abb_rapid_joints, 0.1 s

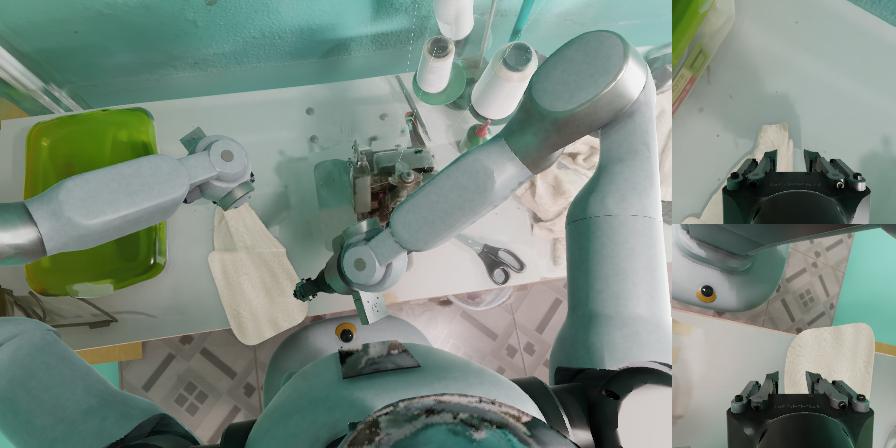R joints -158 -78 77 119 -24 -12 -30, 212 87 18, -2 44 -90, -25 87 43, 32. L joints 162 43 -91 -106 -158 -11 -60, 446 201 19, 23 9 -97, 49 -87 3, 33. Camera 114 36 981, 23 -3 -97, -14 -99 0
T_ROB_R: MoveAbsJ [-158.0,-78.1,76.9,119.2,-24.2,-12.3,-29.5], vmax, fine, tool0;
T_ROB_R: g_MoveTo 32.4;
T_ROB_L: MoveAbsJ [161.7,42.9,-90.6,-105.6,-158.4,-10.9,-59.6], vmax, fine, tool0;
T_ROB_L: g_MoveTo 32.6;

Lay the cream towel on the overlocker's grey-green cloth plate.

T_ROB_R: MoveAbsJ [-158.8,-78.7,76.7,118.3,-24.4,-12.5,-29.4], vmax, fine, tool0;
T_ROB_R: g_MoveTo 20.4;
T_ROB_L: MoveAbsJ [162.1,43.1,-90.5,-105.2,-158.2,-10.9,-59.2], vmax, fine, tool0;
T_ROB_L: g_MoveTo 20.9;
